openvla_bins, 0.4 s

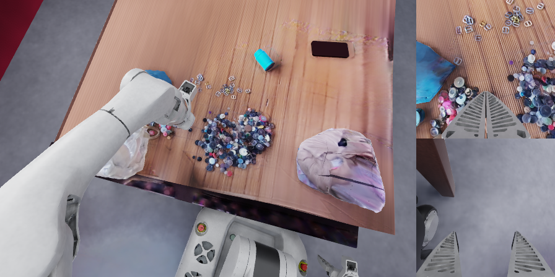R 602 590 984, 27 8 96, 95 11 -28, 119. L -84 -71 779, 6 3 100, 88 48 -6, 0. Base. Camera 772, 5 -23 -97

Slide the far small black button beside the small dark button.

128 128 128 128 128 128 253 128 128 130 128 128 128 0 128 128 128
